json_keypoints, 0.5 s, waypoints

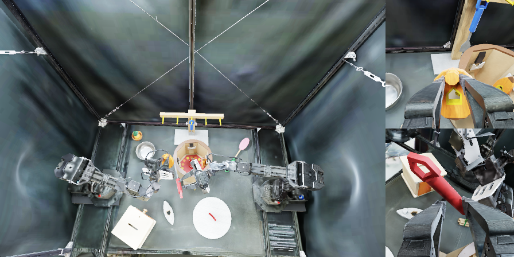R -18 27 307, -33 88 -35, 84 44 32, 20. L 120 122 237, 90 -25 -35, -20 -96 19, 18. Camera -204 -17 1252, 44 0 -90, 3 -100 1
{"right": {"points": [20.8, -78.5, 349.5, -35.0, 18.0, 300.8, -1.5, 35.6, 313.6]}, "left": {"points": [11.7, 152.0, 279.6, 116.1, 103.5, 241.0, 123.4, 139.7, 233.7]}}

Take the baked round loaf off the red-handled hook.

{"right": {"points": [16.8, -77.8, 348.1, -38.3, 18.9, 300.0, -9.5, 34.6, 310.9]}, "left": {"points": [6.6, 150.9, 282.2, 111.7, 105.8, 242.3, 117.9, 137.7, 236.3]}}
